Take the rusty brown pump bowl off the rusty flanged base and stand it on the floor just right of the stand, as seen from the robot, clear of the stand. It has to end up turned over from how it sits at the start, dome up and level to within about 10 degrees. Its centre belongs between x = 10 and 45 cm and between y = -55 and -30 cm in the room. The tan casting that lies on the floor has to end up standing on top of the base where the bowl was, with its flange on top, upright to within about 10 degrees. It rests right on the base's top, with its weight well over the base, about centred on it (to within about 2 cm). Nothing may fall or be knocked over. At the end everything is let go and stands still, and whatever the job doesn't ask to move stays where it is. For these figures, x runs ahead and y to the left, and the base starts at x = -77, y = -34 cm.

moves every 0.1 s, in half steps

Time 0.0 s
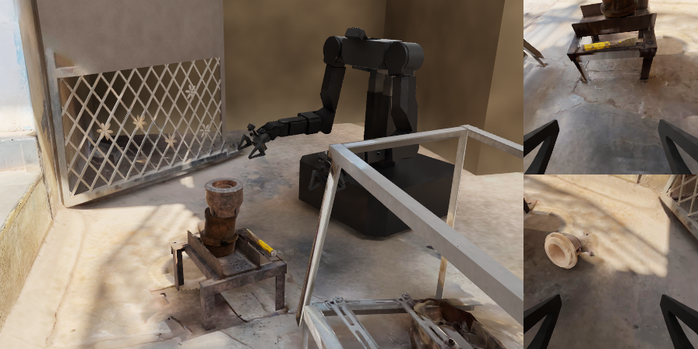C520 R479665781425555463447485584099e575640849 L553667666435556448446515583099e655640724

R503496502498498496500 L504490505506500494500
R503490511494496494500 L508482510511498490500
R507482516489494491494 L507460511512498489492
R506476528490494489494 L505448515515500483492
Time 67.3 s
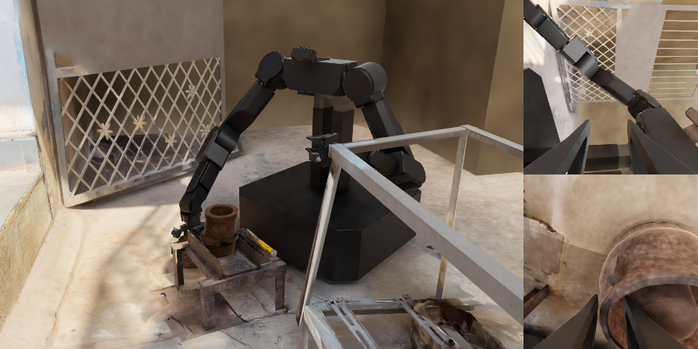C520 R438725666517598488426520565025e452627727 L538609635428494569504400495037e635639641

R491436508497494503506 L504540496511500485500
R489430518498488504506 L503538494509498486500
R500440524497476506517 L505538493509498486500
R506452527498466510514 L503540494511498485500
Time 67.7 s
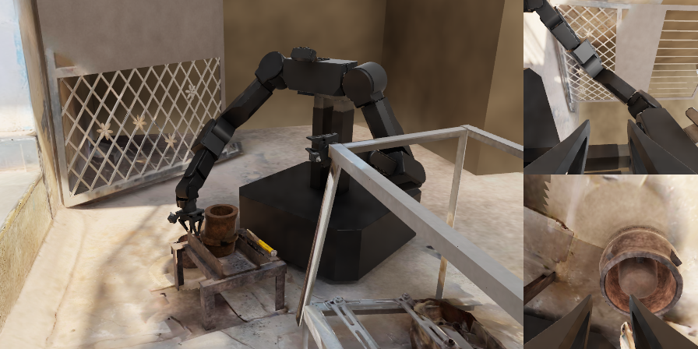C520 R434711668513598488420518557040e446622737 L538609635428494569504400495037e635639641

R510460534501464510521 L503540494511498485500
R513462535501462510515 L504540496511500485500
R508458533501462510522 L504540496511500485500
R506456533502462511515 L503538494509498486500
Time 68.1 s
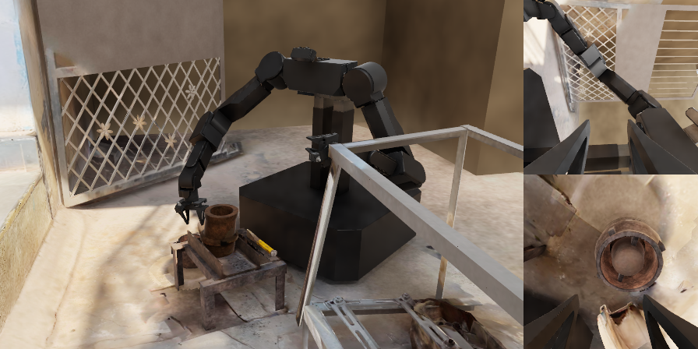C520 R434703675509599491407511535067e442615745 L538609635428494569504400495037e635639641

R502454528501462513521 L505538493509498486500
R499448523500464511514e486466538 L503540494511498485500
R495450521495464510517e487466536 L503540494511498485500
R498458521493464507511 L504540496511500485500
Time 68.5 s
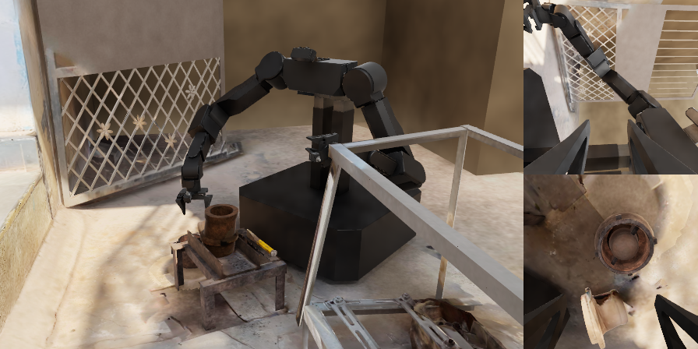C520 R435695680504600492401505509090e440609752 L538609635428494569504400495037e635639641

R492470529494464505511 L504540496511500485500
R492474527491466502506 L503538494509498486500
R493484528490468501500 L505538493509498486500
R494492529490466498500 L505540493511498485500
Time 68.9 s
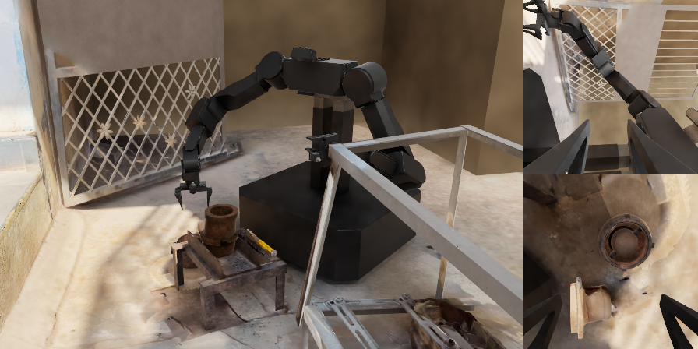C520 R435691684508598484402505482098e438603757 L538609635428494569504400495037e635639641

R492498532492466497500 L503540494511498485500
R483500532492470497500 L504540496511498485500
R480502537492472497500 L504540496511500485500
R480504537492472497500 L504540496511500485500
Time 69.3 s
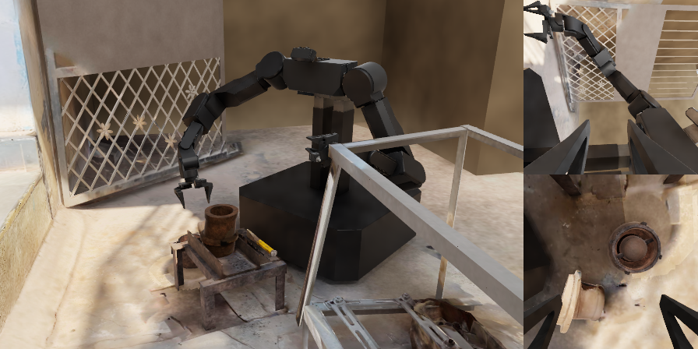C520 R435690688517596477410506457098e436598759 L538609635428494569504400495037e635639641

R481504536492472497500 L503540494509498486500
R482502533492472497500 L505538493509498486500
R481500536492472497500 L503540494511498485500
R483500535492472497500 L503540494511498485500
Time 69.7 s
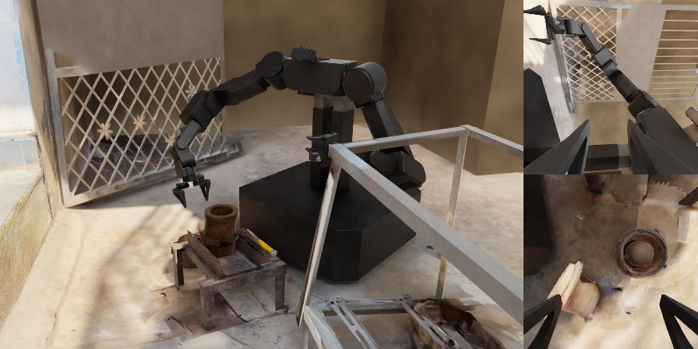C520 R434691693527592473423504436098e435596759 L538609635428494569504400495037e635639641

R486502535490472495500 L504540496511500485500
R487502533490470495500 L504540496511500485500
R489506535495470494500 L503540494511498485500
R487510533495470494500 L505540493511498485500
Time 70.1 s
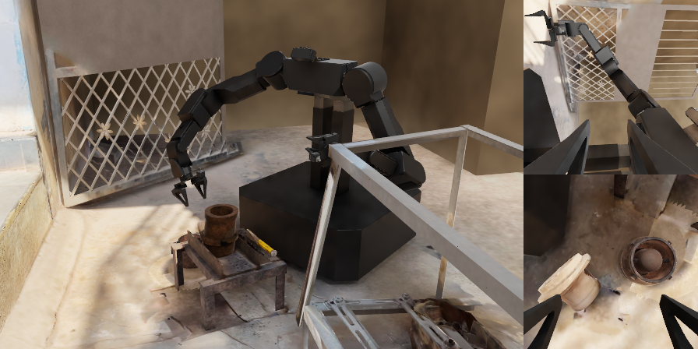C520 R433691699538588473441501419098e434594758 L538609635428494569504400495037e635639641

R489520532495470491500 L503538494509498486500
R494528532496470490500 L503540494511498485500
R494536529499470490500 L504540496511500485500
R500542521500466489500 L504540496511500485500
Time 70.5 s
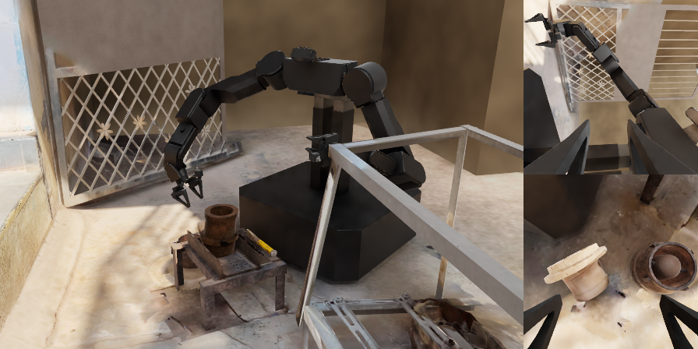C520 R432696706551583480462501408098e433594752 L537609635428494569504400495037e635639641

R498544521500466489500 L503540494511498485500
R493544525500468489500 L505538493509498486500
R489542529500472492500 L505540493511498485500
R488538525502476493500e510536458 L503540494511498485500
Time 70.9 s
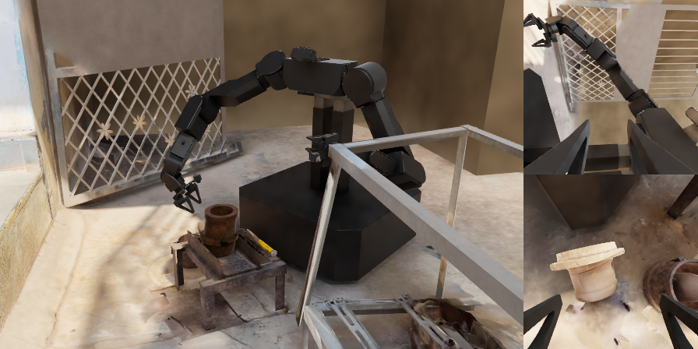C520 R432703710562578491486500401098e433599742 L537609635428494569504400495037e635639641

R489528521503482494500 L504540496511500485500
R499528517502488496500 L504540496511500485500
R508530523503486494500 L503540494511498485500
R510530526505488493500 L503540494511498485500
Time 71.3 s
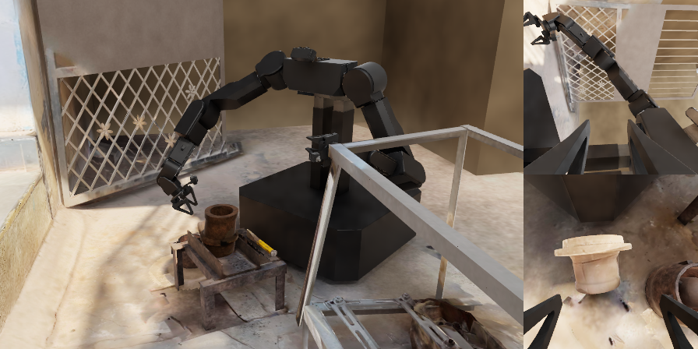C520 R430705711565576496496498400098e434603736 L537609635428494569504400495037e635639641

R509530524506488495500 L505538493509498486500
R508522520506492497500 L505538493509498486500
R508522520504494499500 L503540494511500485500
R510522520503490494500 L504540496511500485500
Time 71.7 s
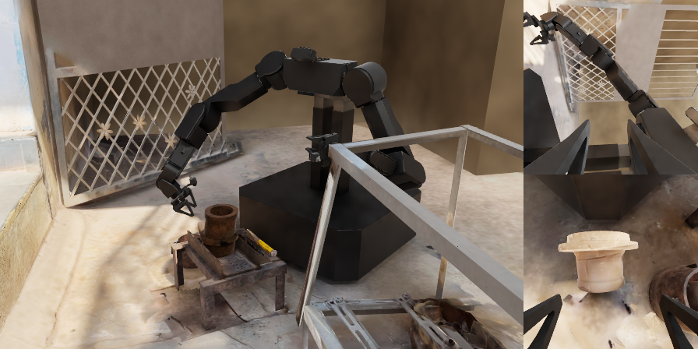C520 R429707712567574499502497400098e436606733 L538609635428494569504400495037e635639641

R513524523506488495500 L503540494511498485500
R512522516506494497500 L503540494511498485500
R509514513 L503540494511498485500
R508512514 L503540494511498485500
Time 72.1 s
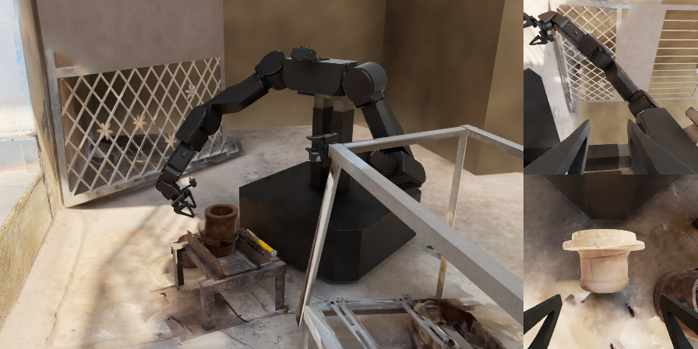C520 R429709713567574502505498400098e437608731 L537609635428494569504400495037e635639641

R511510512 L504540496511500485500
R515512511 L504540496511500485500
R515512511 L505538493509498486500
R515510511 L505538493509498486500
R515510511 L503540494511498485500
R514510509 L503540494511498485500
R512510510 L504540496511500485500
R514510509 L504540496511500485500
R514510509 L503540494511498485500
R514510509 L505540493511498485500
R526522514 L503540494511498485500
R539532516 L503540494511498485500
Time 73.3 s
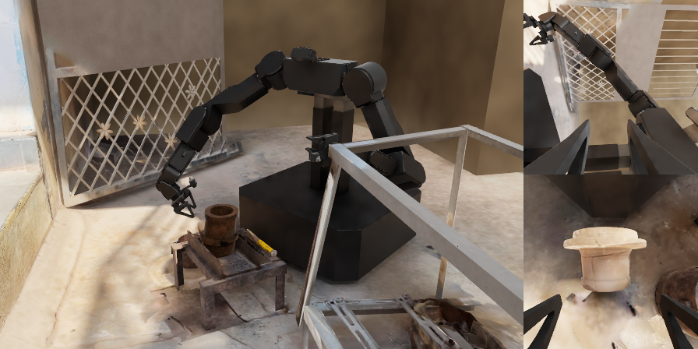C520 R429710715567575503505499400098e437608731 L537609635428494569504400495037e635639641

R557542521504496496500 L504540496511500485500
R562542514502496496500 L504540496509500486500
R552532506500496494500 L505538493509498486500
R545528505500496494500 L505540493511498485500
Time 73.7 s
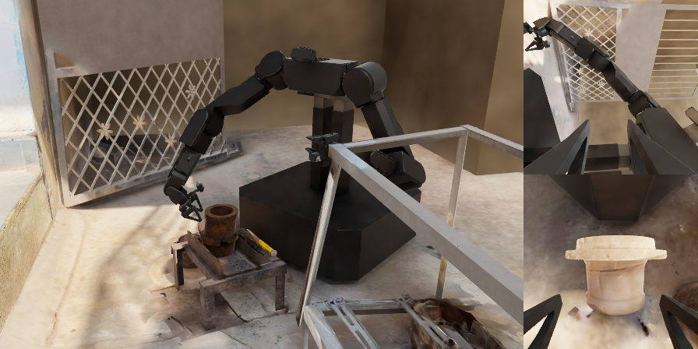C520 R436716718566575505506501400098e439612732 L538609635428494569504400495037e635639641

R538528500 L503540494511498485500
R540528502 L503540494511498485500
R534524501 L503540494511498485500
R528520501 L504540496511498485500
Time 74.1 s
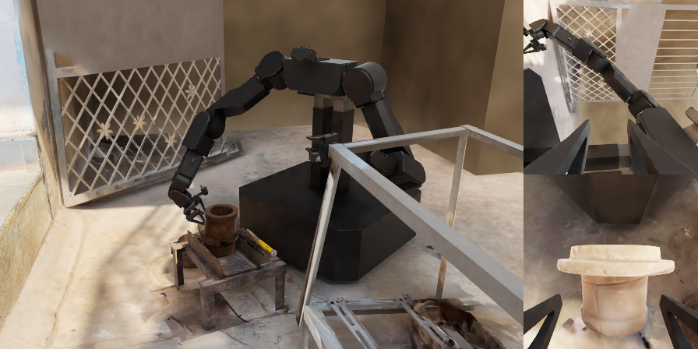C520 R440720717567574505508500400098e441614732 L538609635428494569504400495037e635639641

R524518502 L504540496511500485500
R524520505 L504540496511500485500
R524520505e510516488 L503540494511498485500
R525520504e511514485 L503540494511498485500
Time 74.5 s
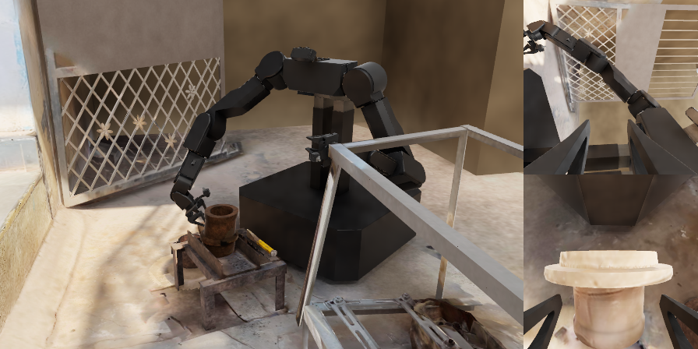C520 R443722717568574503506499400098e442616731 L538609635428494569504400495037e635639641

R515514511504496499500 L504540496511500485500
R508508503 L504540496511498485500
R504506504 L505538493509498486500
R506506503 L504540496511500485500
